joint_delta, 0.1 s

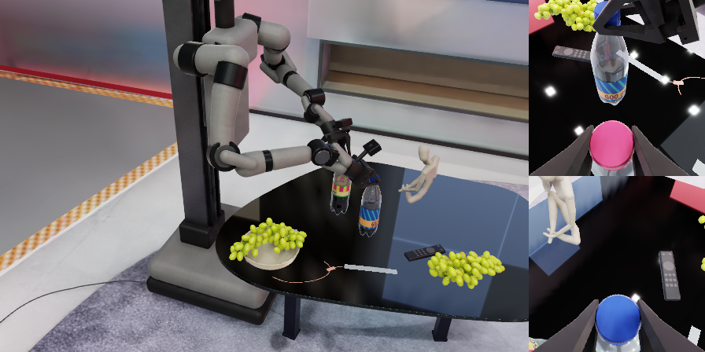R joints -7 33 -34 -113 24 35 -4, 541 -15 253, 62 54 -57, 66 -75 -1, 29. L joints 17 55 -23 -143 27 34 5, 423 66 257, 64 -50 -58, -62 -79 0, 29. Torso joints 440. Base. Camera 745 -1478 1247, -30 77 -56, 93 37 0

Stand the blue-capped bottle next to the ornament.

R477437486554479511504471 L500500500500500500500471 B500500500
